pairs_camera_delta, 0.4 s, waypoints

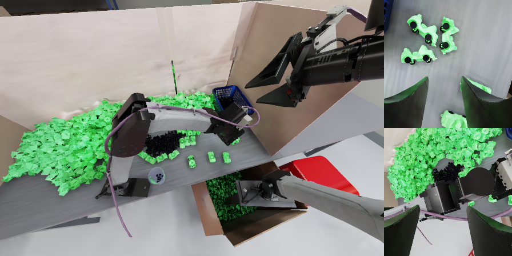R 175 -99 289, -48 -19 86, 74 43 51, 65. L 190 56 566, 60 22 77, 47 68 -56, 46. Camera 569, -2 -61 -79

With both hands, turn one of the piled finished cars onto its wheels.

R: position x=-2 y=+0 z=+3 rotation rx=-0.6 ry=+0.0 rz=+0.0 grip=+1 | L: position x=+5 y=+22 z=+19 rotation rx=-1.0 ry=-0.7 rz=+3.0 grip=-1
